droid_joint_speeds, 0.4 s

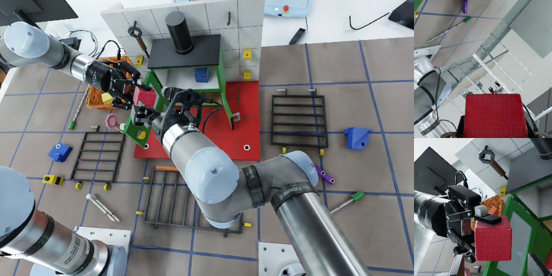R joints 112 -102 123 -175 -71 38, 431 37 435, 66 62 -43, 24 -71 -66, 63. L joints -82 -110 -76 -152 33 26, 487 88 396, -38 -90 -20, 61 -41 68, 51. Camera 160 -198 895, 37 18 -91, 7 -98 -16

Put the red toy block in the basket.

[0.00, 0.01, 0.00, -0.01, 0.00, 0.00, 0.27, 0.00, 0.00, 0.00, 0.00, 0.00, 0.00, 0.88]
